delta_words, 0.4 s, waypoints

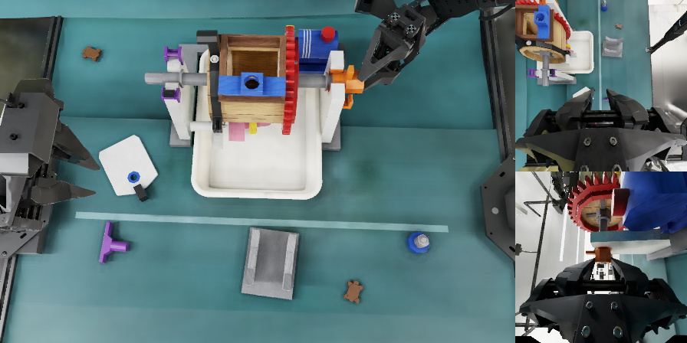R 157 640 354, -70 -2 -71, 0 100 -2, 33. L -215 533 160, 58 82 -2, -4 0 -100, 27. Camera 785, -1 95 30, 100 1 0

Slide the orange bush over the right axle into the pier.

R left 9 down 1 cw 1 close 11 L right 0 tipaway 0 open 1
